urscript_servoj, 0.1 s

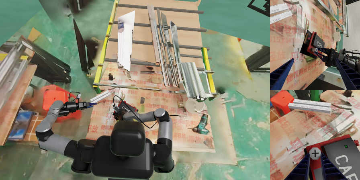R joints -75 -24 95 -98 -16 49 -12, 369 124 98, 49 52 -71, 72 -69 -1, 26. L joints -34 86 -59 -73 -9 -60 -50, 380 316 219, 36 -78 -51, -3 -56 83, 103. Camera 10 -49 1379, 42 1 -91, 5 -100 1
servoj([-1.3033, -0.4276, 1.6582, -1.7166, -0.2813, 0.8516, -0.2076]) # right
rq_move(191) # right
servoj([-0.5982, 1.5044, -1.0373, -1.2730, -0.1628, -1.0457, -0.8673]) # left
rq_move(2) # left

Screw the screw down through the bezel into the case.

servoj([-1.2995, -0.4242, 1.6612, -1.7077, -0.2763, 0.8464, -0.2077]) # right
rq_move(198) # right
rq_move(0) # left
